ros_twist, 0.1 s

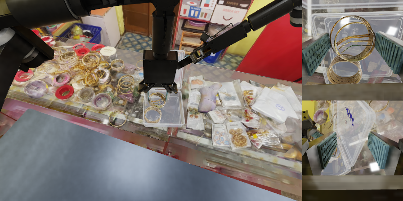R 530 39 125, -23 71 -66, 90 -11 -43, 47. L 410 92 37, 0 0 -100, 29 -96 0, 65. Base. Head 19 57. Camera 108 19 497, 52 17 -84, 32 -95 1

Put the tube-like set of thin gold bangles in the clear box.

right_twist: {linear: {x: 0.000, y: 0.000, z: 0.000}, angular: {x: 0.00, y: 0.00, z: 0.00}}
right_gripper: {position: 0.050}
left_twist: {linear: {x: -0.003, y: 0.009, z: -0.003}, angular: {x: 0.00, y: 0.00, z: 0.00}}
left_gripper: {position: 0.062}
cmd_vel: {linear: {x: 0.000, y: 0.000}, angular: {z: 0.00}}
head: {pan: 0.00, tilt: 0.00}
